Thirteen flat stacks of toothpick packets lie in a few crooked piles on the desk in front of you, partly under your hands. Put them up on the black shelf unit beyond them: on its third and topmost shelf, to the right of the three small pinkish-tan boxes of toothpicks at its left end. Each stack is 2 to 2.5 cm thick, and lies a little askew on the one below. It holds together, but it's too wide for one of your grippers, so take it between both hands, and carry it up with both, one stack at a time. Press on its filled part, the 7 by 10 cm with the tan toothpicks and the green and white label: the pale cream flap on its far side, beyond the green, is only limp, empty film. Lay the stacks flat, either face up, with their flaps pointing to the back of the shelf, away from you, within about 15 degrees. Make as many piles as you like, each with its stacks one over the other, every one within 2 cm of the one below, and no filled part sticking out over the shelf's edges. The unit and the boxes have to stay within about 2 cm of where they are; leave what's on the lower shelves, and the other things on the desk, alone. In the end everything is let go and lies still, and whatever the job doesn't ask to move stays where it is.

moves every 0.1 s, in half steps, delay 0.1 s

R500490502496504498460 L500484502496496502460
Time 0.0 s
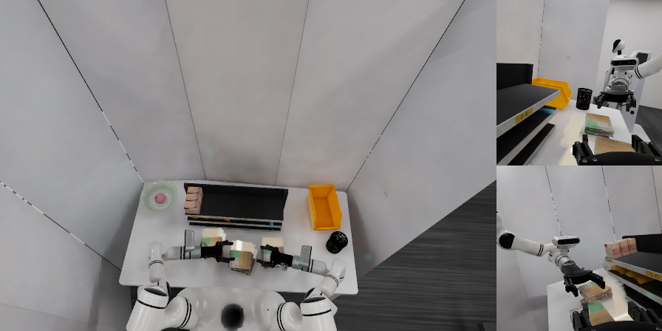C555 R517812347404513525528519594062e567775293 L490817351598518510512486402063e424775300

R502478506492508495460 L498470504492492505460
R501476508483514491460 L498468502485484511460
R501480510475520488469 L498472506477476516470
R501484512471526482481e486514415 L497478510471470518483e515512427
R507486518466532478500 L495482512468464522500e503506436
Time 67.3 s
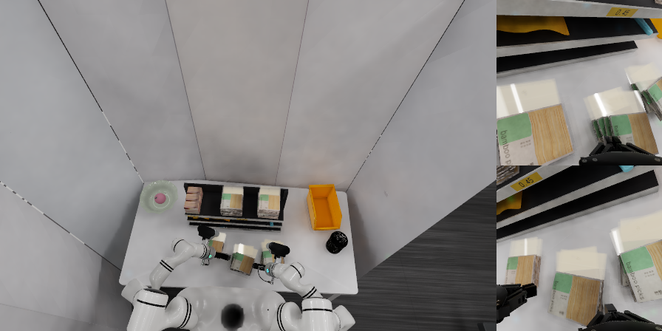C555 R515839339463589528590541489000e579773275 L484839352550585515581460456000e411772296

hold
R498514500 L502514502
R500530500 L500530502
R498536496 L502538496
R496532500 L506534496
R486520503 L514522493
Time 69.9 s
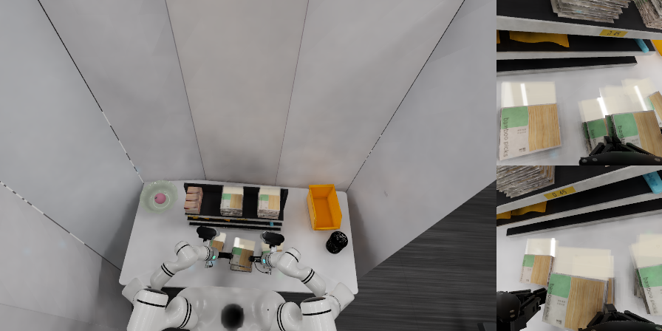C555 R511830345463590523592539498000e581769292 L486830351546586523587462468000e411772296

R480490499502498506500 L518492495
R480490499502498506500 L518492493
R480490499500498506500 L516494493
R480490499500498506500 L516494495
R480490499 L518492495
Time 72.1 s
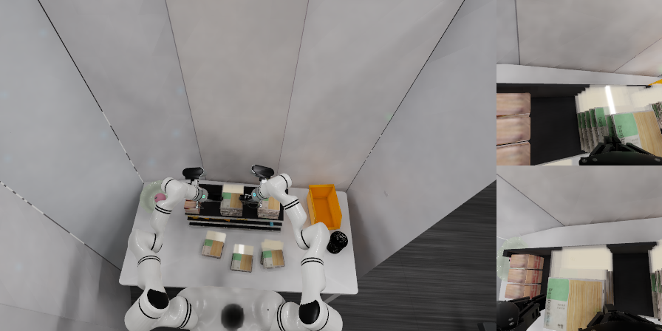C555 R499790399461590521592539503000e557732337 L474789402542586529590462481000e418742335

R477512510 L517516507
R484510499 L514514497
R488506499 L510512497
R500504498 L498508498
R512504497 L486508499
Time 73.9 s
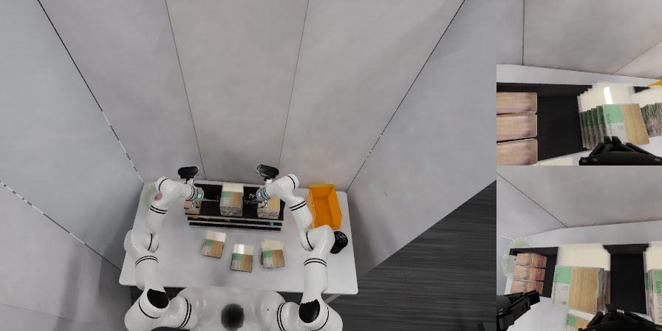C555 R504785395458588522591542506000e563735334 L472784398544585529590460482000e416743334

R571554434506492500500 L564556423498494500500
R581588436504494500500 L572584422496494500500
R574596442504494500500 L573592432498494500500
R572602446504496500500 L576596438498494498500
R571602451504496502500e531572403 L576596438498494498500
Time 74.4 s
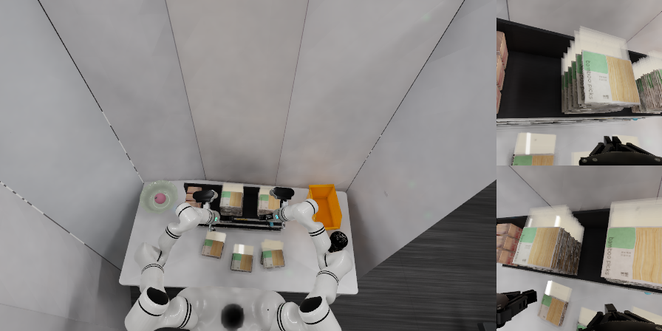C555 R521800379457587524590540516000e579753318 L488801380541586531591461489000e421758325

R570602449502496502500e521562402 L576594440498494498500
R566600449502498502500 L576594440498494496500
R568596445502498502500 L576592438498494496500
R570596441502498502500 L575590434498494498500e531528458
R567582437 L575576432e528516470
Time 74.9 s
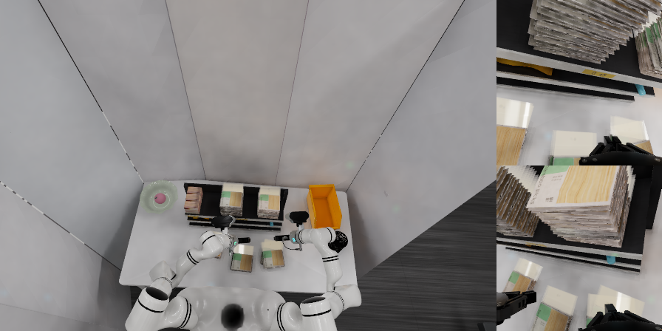C555 R540826367455586526589539523000e586765295 L506826364539586532592460495000e432772310

R563570435500500502500 L569564435500498500500
R548544446 L554540448
R537526457 L539520459
R517508481 L519506483
R506502496 L508500495
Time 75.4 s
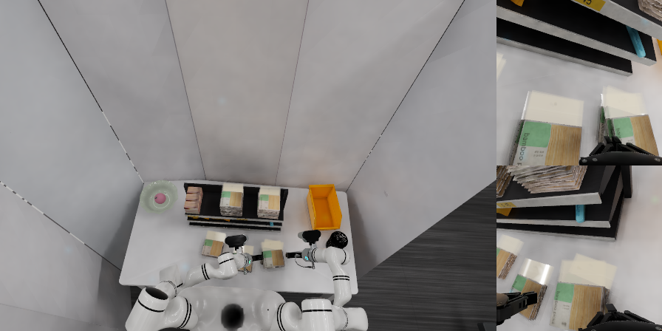C555 R552838354454585526588540524000e588768279 L519838350539587532592460498000e437774307

hold
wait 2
R500516502 L502516502
R500532500 L502534502
R496538496 L502536500
R492534499 L506532500e494490521
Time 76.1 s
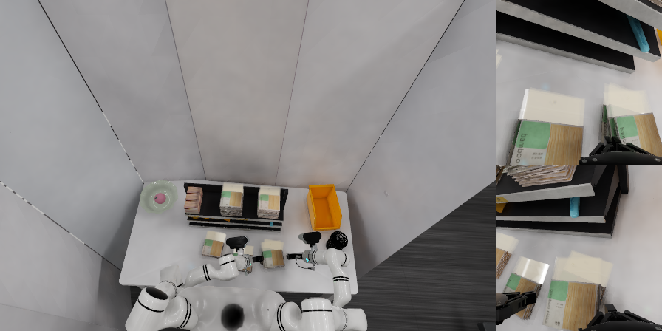C555 R553843353455585526588540524000e587768278 L520843351539586532592460497000e437774307

R486522497 L514520501e500486530
R478510498 L516510505
R474502496 L524498502
R471496494 L530492498e520484527
R478492496 L526490498e514480531
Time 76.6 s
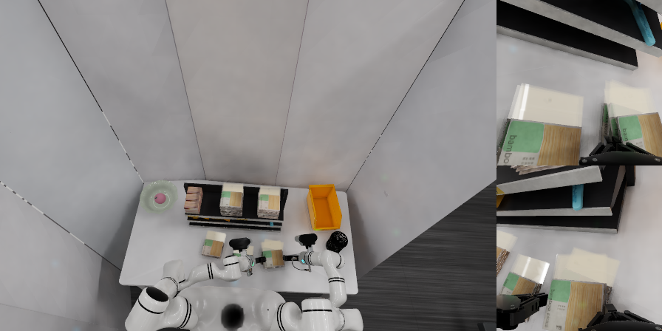C555 R549846353455585526589539524000e585770278 L523847351538587532592460498000e439771312

R477492494 L520488501
R477476494 L518470499
R479460494 L518454497502504494500
R484440495 L522432496502504494500e495470542
R482428495500500504500 L518420499500504494500e500460552
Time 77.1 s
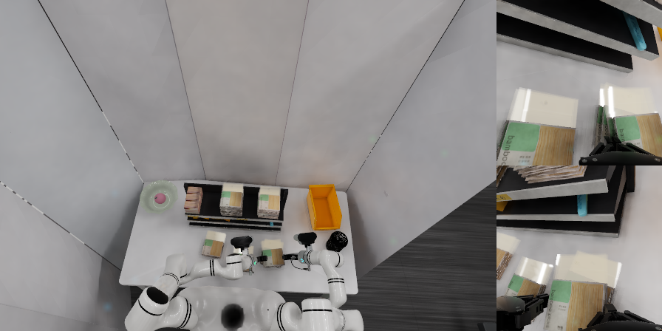C555 R549840353457586527590538523000e585770277 L524841351536587532592462498000e441768317

R482436497e504496506 L518428503502506496500
R480450496e501498510 L518442501
R480472496 L518466497
R480488496498496504500 L518482497502502494500e499484516
R479494494498496504500 L518488495502502494500e499486514
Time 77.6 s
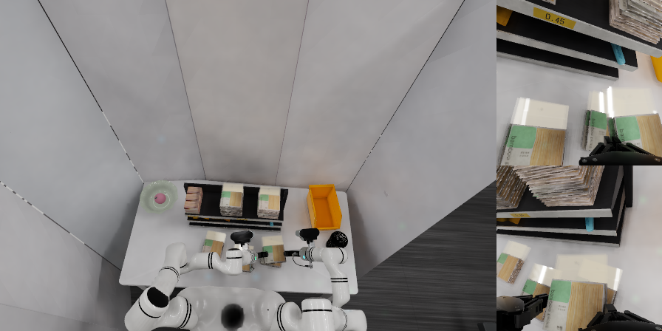C555 R549829353457586528590537522000e587768278 L523830352536587532593463498000e441762324

R482494495 L520488497502504494500
R482496495 L520490497500504494500
R482496495 L520490497500504494500
R482496495 L520490497502502494500
R482496495 L520490497502502494500
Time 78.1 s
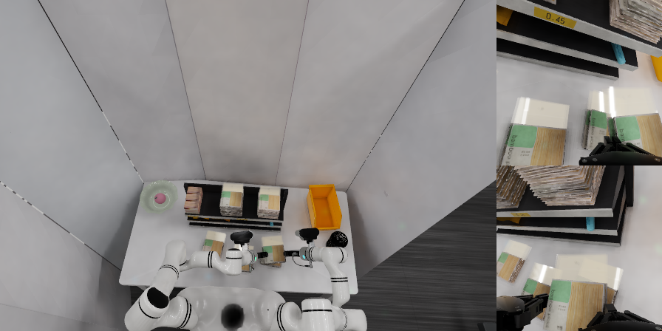C555 R548829353457586528590537522000e587768278 L523830352536587532593463497000e440760326

R482496495 L520490495500502494500
R482496495 L520490495500502494500
R482496495 L520490495500504494500
R482496495 L520490495500504494500
R482496495 L520488497500502494500
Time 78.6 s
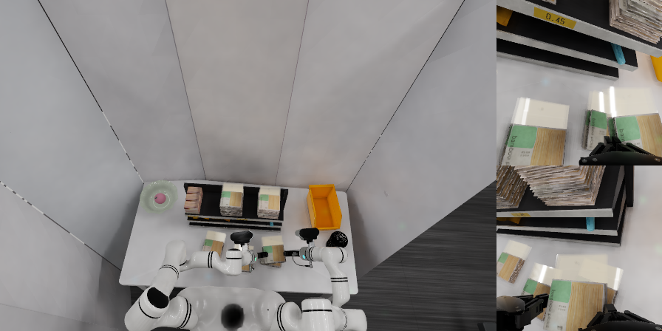C555 R548829353457586528590537522000e587768278 L523830352536587532593463497000e440760326

R482496495 L520488497500502494500
R482496495 L520490497502502494500
R482496495 L520490497502502494500
R482496495 L520490495500502494500
R482496495 L520490495500502494500
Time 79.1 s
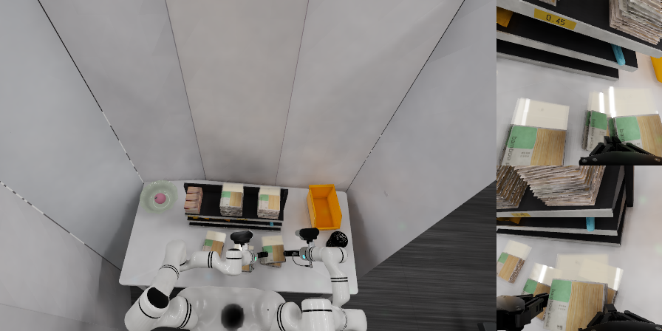C555 R548829353457586528590537522000e588768279 L523830352536587533593463497000e440760326

R482496495 L520490495500502494500
R482496495 L520490495500502494500
R482470495 L520462497500504494500
R480442498 L518436499500504494500
R478404506500500504500 L517398509502506494500
R477378508 L515374511502506494500e510436547
R473366520502498504500 L512362525504508494500e508424552
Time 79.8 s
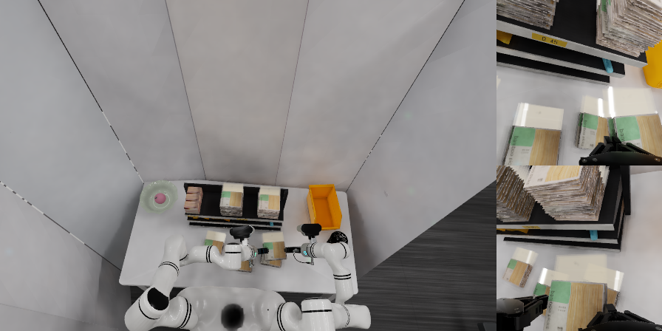C555 R548815354458586528591538519000e591765284 L523816353537588531593462497000e441754331

R472366528502500504500 L509360535504512496500
R468380553502502504500e504448606 L504374560502514494500
R465392571502504502500e490442611 L504388580502514494500
R463426599502506504500 L502424608500512494500
R465458619504504504500 L505454624501512492500
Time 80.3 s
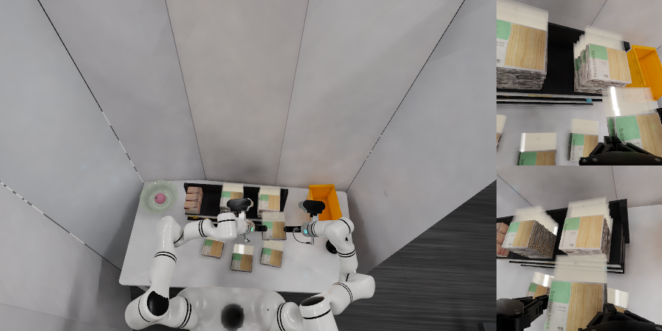C555 R545787368460586531592539511000e594752307 L520788369539588528592463487000e440736341

R467488627504504502500 L507482626499506492500e516478505
R473502626 L511498624499504492500e542476503
R477510600 L517508593500504494500
R478508578 L519506569500502494500
R481514540 L522510530500502494500
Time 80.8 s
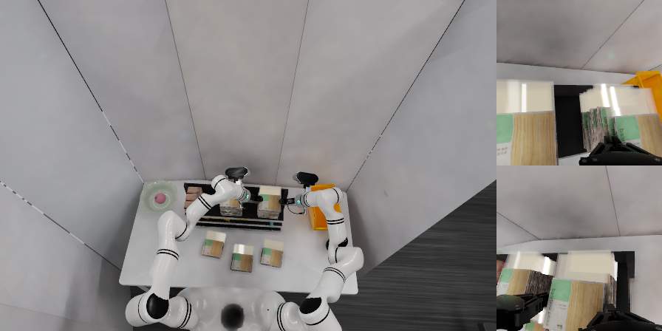C555 R542787397461586533592538509000e585741323 L517787400541587526591462482000e445728343

R483516511 L522512502
R488516497 L518512493
R492512499 L514508495
R502508500 L500504498
R514508499 L488504499
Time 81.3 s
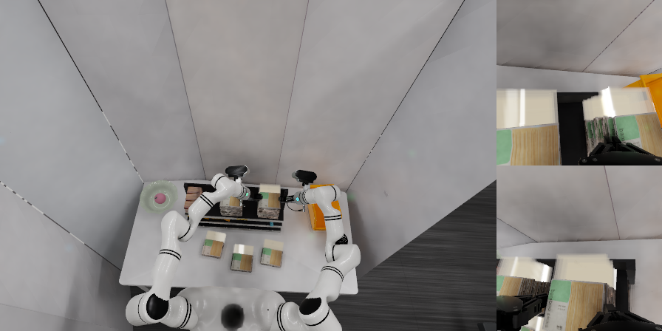C555 R543790401461586534592538509000e583741325 L517791403543587526590461482000e447728342

R522496496 L480496499
R526486498 L476486502
R514488499 L486488501
R506498500 L494496500
hold
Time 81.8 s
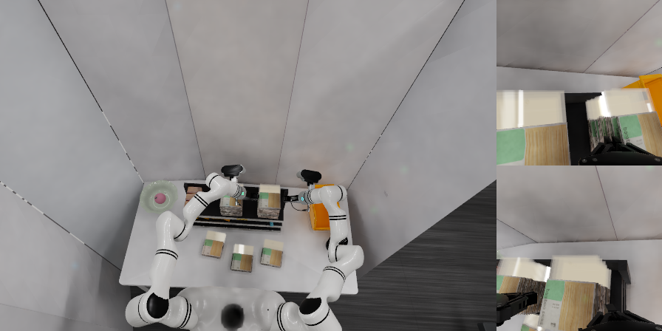C555 R546789401460585533591539510000e585740324 L514789403544586526590460481000e443729343

hold
hold
R497480486 L499480486
R496460472500502500500 L496460472
R490462451 L487460455
R485474431 L475472438
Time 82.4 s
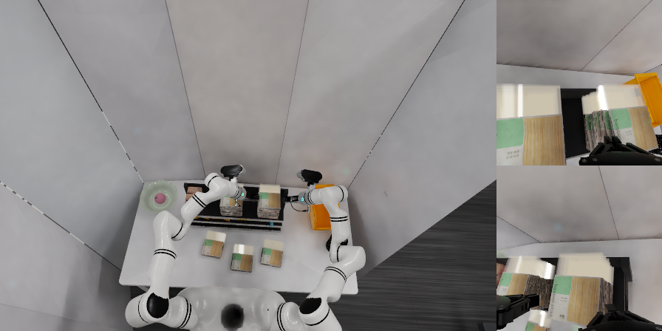C555 R545784396460585534591540509000e586741323 L514784398544586526589459482000e439730343

R474522420498502500500 L462520427502502502500
R464562416 L452562425
R460594417 L448594428500502502500
R458602427498502500500 L455602433
R457608433e460590417 L457608439500502500500
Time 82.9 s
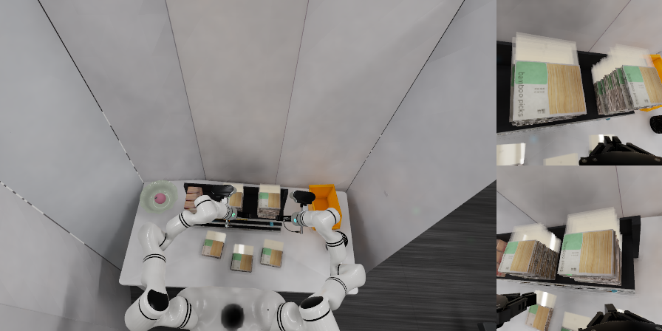C555 R537794377461585534592539508000e587755310 L504794380544586527589460479000e424743336

R455608437498504502500e449584412 L460608443e458588423
R453610439498504504500 L460608445500502498500e463584412
R453610441 L464610443
R455608441498504502500 L460608443500500498500
R453604441 L458606443
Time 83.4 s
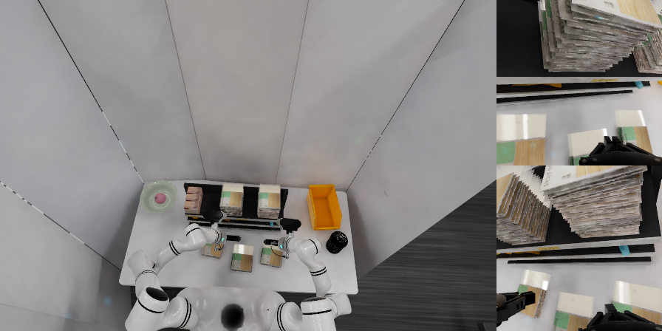C555 R526823362461585535592539507000e577772288 L493823365545585526589460477000e412762316

R453594441498504502500 L458594445500500500500
R455584441e483506429 L458584445e481528409
R465556455e503498454 L465556457e486520427
R481534465 L473536462
R493514484 L491514483
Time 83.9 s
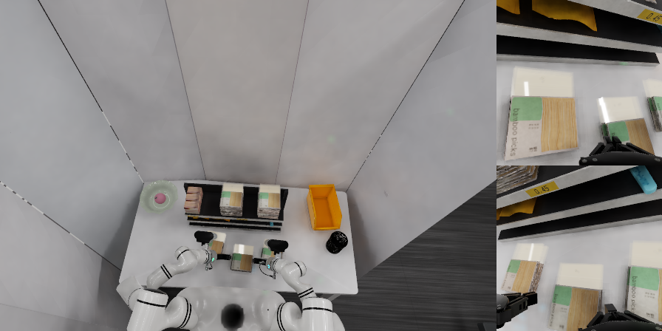C555 R515843348461585535592540505000e570776271 L483843352545585526589461476000e406769296

R495504492e506498496 L496504494
Re510498501
hold
hold
hold
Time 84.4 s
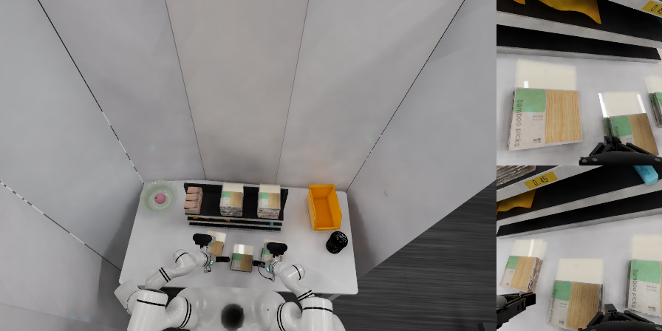C555 R515844346461585535592540505000e571776269 L482844351545585526589460476000e405770293

hold
R500514500502502500500 L500516500
R498530500 L500532500
R498538496e515496509 L502536496
R496532498e521496516 L508530497
R494520502 L514520497
R486512503 L520512497
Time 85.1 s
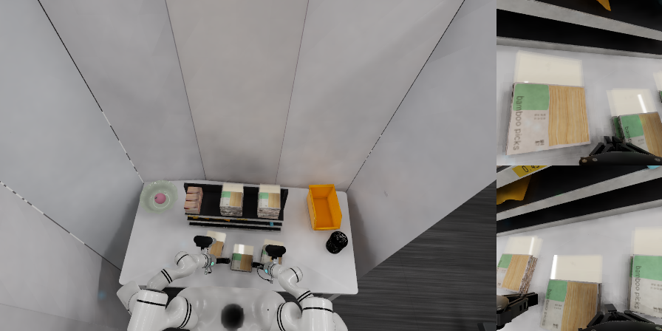C555 R514851347462585536592540504000e572775270 L482851351545585527589461476000e407771292

R474500502 L528502496
R470494500e502500522 L532494494
R476490500e514498525 L526490494
R482488503 L524488494
R482456503 L522456496
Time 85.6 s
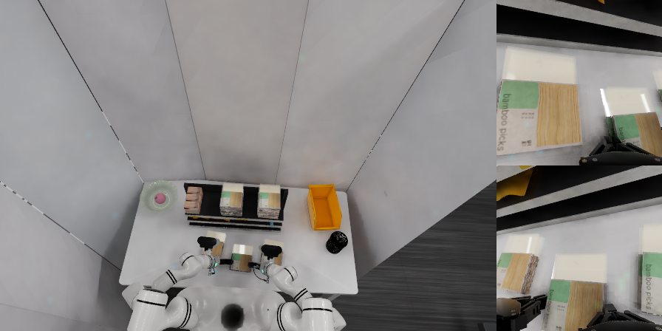C555 R510852347463586536592538503000e573775274 L485851350543586527590462477000e410772293

R480426503 L520426499500502494500
R479414508e518492533 L516416503502504494500
R476418506e521492545 L514418501
R478448504500494504500 L516450499
R480480499500496504500 L518480495e506504502
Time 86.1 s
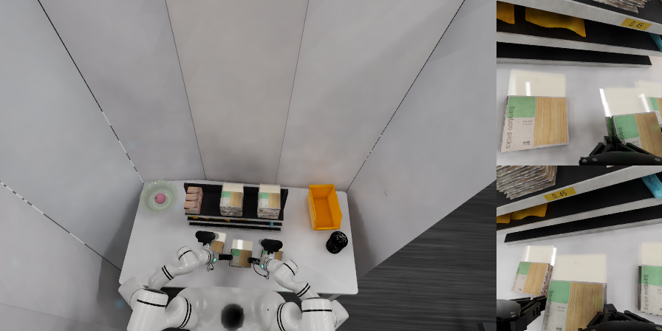C555 R510836348464586536593537503000e575774279 L485836351543586527590462476000e408770296

R482492497 L519492491
R482492497500498506500 L521492492
R482490499500498506500 L522492494
R482490499500498506500 L520492495
R480490499502498506500 L520492495
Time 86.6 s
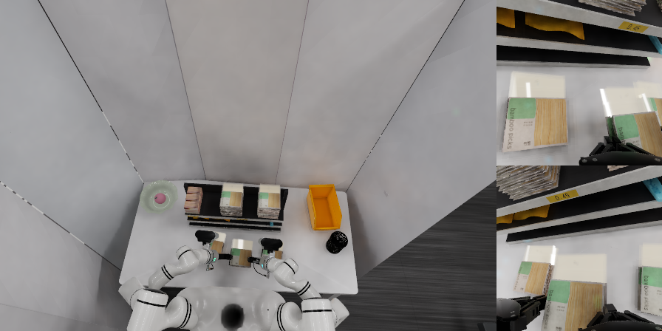C555 R510836348464587535593537503000e576774280 L485835351543586527590462476000e408770296

R482490499 L520492495
R482490499 L520492495
R480490499 L520492495
R482492499 L520492495
R482492499 L520492495
R480492499 L520492495
R478466502 L518466497
R476440506 L516442501
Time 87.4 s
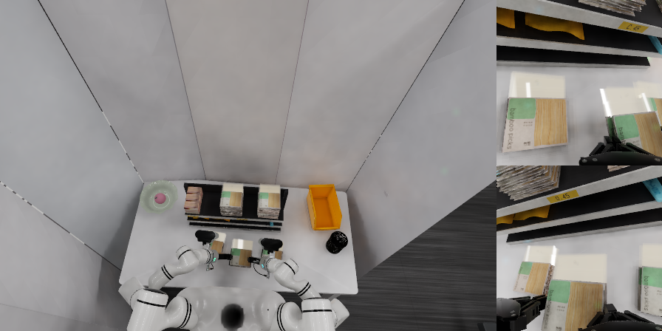C555 R510835348464586535593537503000e576774282 L485834351543586527590462476000e408770297

R469404516500496506500 L509408511500500496500
R465382519500496506500e489482597 L503386514
R460370529502494506500e479470620 L498374524e505470570
R458370533502490504500 L498372528502504496500e512460577
R457372545502490502500 L497376538502502496500
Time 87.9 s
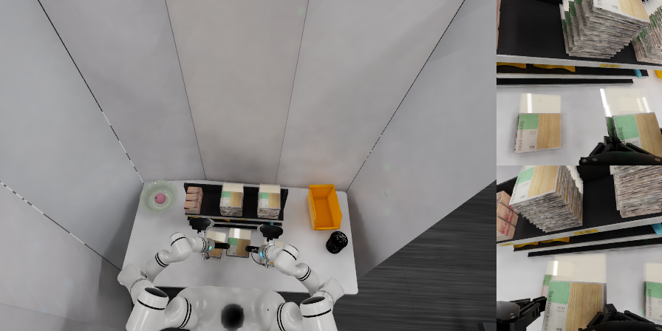C555 R507810354463586535592538502000e573769301 L482809357543586527590461479000e407763310

R454376554504490502500 L493380547
R453386570504490504500 L493390567502502498500
R454396584502490506500e475404588 L494400579
R457422601502492506500e479414568 L497424598502500496500
R461442619504494504500 L498448612
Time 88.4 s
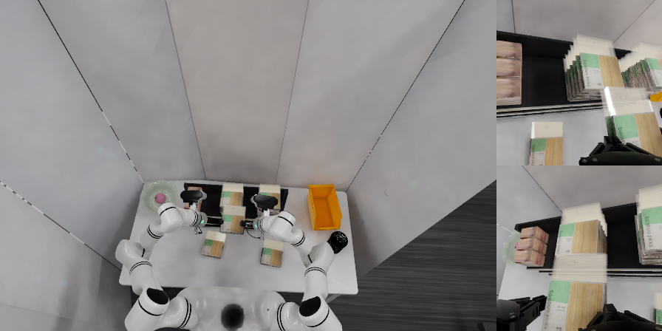C555 R501784372463587533592538506000e564750327 L476783375542586528591462480000e409746328

R467480621502496506500 L507484616e539462539
R473504620502496506500 L513508615e551472534
R481518592 L523522589
R483516567 L525522566
R482516533 L522520530
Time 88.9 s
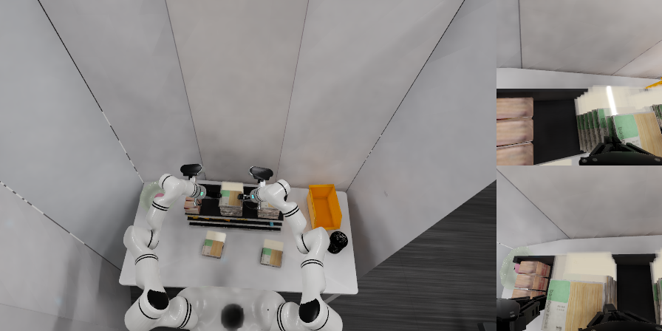C555 R498785401462587533592537508000e558738335 L473784403542586529591462481000e416738337

R481512507 L520516504
R484512497 L516514495
R490508497 L512510497
R502504500 L500506500
R514504499 L488508499
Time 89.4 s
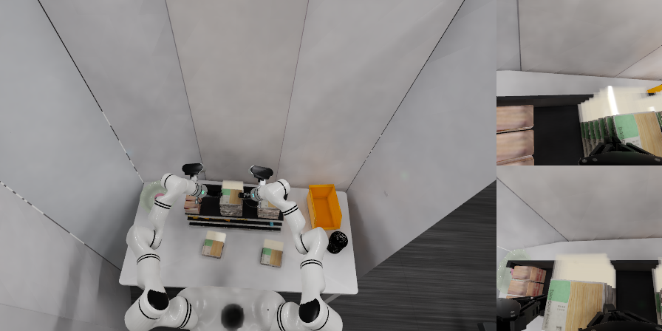C555 R498789403461586533592538509000e557738335 L473788405543585529590461480000e418738337

R520494499 L480496499
R526486500e512504497 L474486502
R516488501 L486488501
R508500499 L496498500
hold
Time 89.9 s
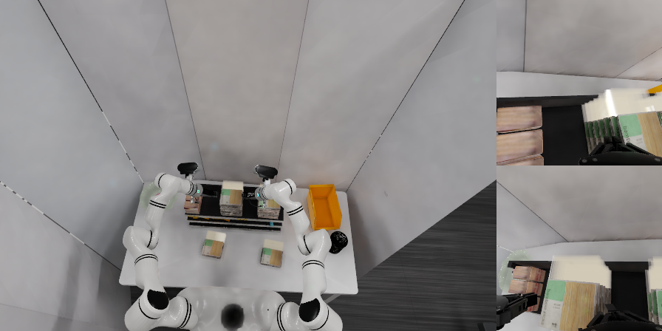C555 R502787403460585533591540509000e560739334 L469787406544585529589460480000e415737336

hold
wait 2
R503478484 L503480484
R504456470 L506458467
R522462446502502500500 L520462446
R544478424500504500500 L535478429500502502500
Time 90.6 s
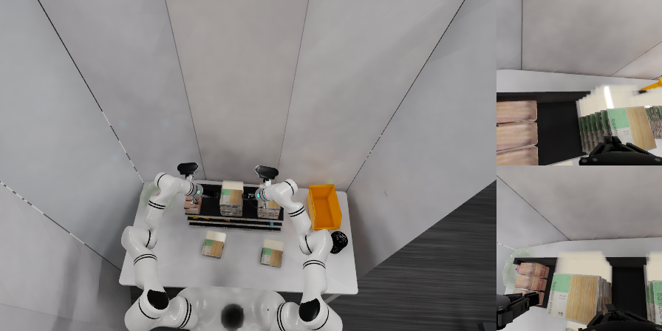C555 R503781398459585533591540509000e562740333 L471781401544585529589460480000e414738336

R568524415498506500500 L556522418498506502500
R578558416500506500500 L570558417500508500500
R580588418498508498500 L574584422498508500500
R577594426496508500500 L575590432498506498500
R573600432496508500500e527582384 L576596438500506498500
